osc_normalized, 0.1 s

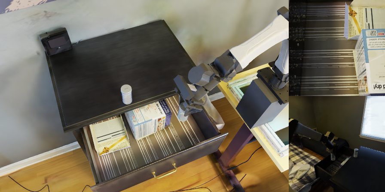R 472 -1 66, 65 0 -76, 0 -100 0, 41. Camera 795 404 889, -20 -53 -83, -93 35 0

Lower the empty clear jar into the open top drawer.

[-0.004, 0.013, -0.053, 0.001, 0.007, 0.002, 1.00]
